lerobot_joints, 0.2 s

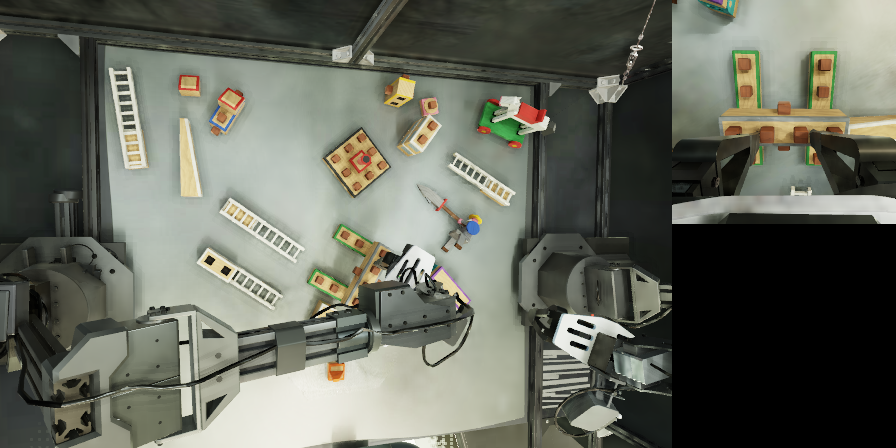R joints 8 -30 35 0 85 -60, -25 -273 197, -1 1 -100, -34 -94 -1, 34. L joints 2 31 -17 0 77 34, 28 -21 86, -1 -1 -100, -87 50 0, 45. Camera 144 198 711, -3 -24 -97, 1 -97 24
{"right_j1.pos": 8.2, "right_j2.pos": -29.7, "right_j3.pos": 34.8, "right_j4.pos": -0.2, "right_j5.pos": 85.0, "right_j6.pos": -60.4, "right_grip.pos": 63, "left_j1.pos": 1.6, "left_j2.pos": 31.0, "left_j3.pos": -17.1, "left_j4.pos": 0.4, "left_j5.pos": 76.8, "left_j6.pos": 34.2, "left_grip.pos": 83}

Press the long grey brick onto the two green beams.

{"right_j1.pos": 8.2, "right_j2.pos": -29.7, "right_j3.pos": 34.8, "right_j4.pos": -0.2, "right_j5.pos": 85.0, "right_j6.pos": -60.4, "right_grip.pos": 64, "left_j1.pos": 1.6, "left_j2.pos": 31.3, "left_j3.pos": -16.6, "left_j4.pos": 0.4, "left_j5.pos": 76.1, "left_j6.pos": 34.3, "left_grip.pos": 0}
